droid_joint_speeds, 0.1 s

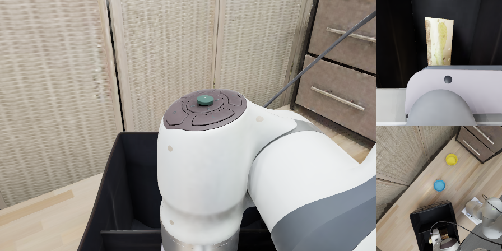R joints 37 -5 39 -156 7 152 55, 102 386 154, -1 0 -100, 87 -50 -1, 26. Camera -70 511 566, 72 -45 -52, -53 -85 0

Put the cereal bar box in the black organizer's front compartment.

[-0.02, 0.04, 0.00, 0.00, -0.05, 0.04, 0.04, 0.70]
